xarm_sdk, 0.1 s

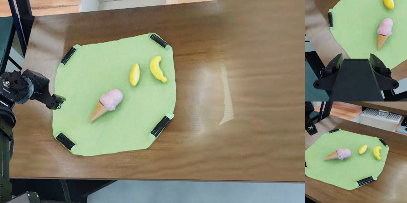R 277 124 120, 33 2 -94, -48 -85 -19, 56. Camera -9 -261 730, 40 23 -89, 11 -97 -21
arm.set_servo_cartesian([277.3, 123.9, 120.4, -168.4, -15.9, -32.8])
arm.set_gripper_position(850)

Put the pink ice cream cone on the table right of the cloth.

arm.set_servo_cartesian([279.3, 119.2, 117.0, -169.2, -14.4, -32.9])
